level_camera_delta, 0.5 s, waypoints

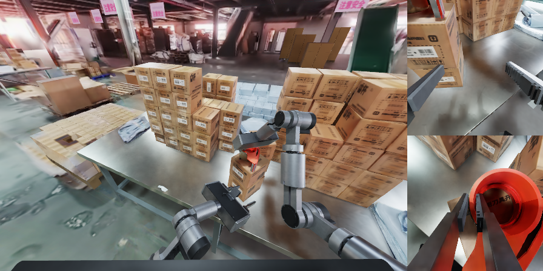R 191 461 518, -13 85 51, 97 1 23, 10. L 169 531 319, 74 46 50, 56 -1 -83, 78. Base. Head 0 36. Camera 754, 0 58 81, 100 0 0

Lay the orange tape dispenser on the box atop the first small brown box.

R500500500500500500531 L500500500500500500498 B500500500
